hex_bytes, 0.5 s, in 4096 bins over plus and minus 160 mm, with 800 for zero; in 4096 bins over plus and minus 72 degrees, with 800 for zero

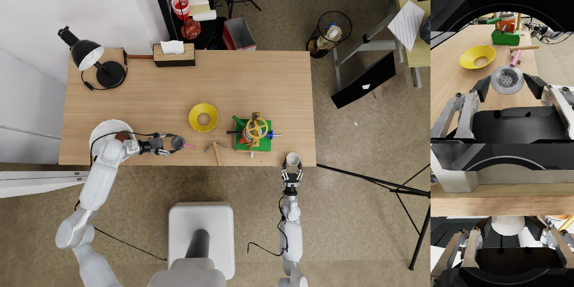R 404 1091 58, 0 -30 95, -100 0 0, 70. L -187 1031 136, 84 52 18, 21 1 -98, 71. Camera 1127, 0 99 13, 100 0 0

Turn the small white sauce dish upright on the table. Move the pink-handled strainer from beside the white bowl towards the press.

8438167EB7F58047FC73163993B8D17AD7FF82F671
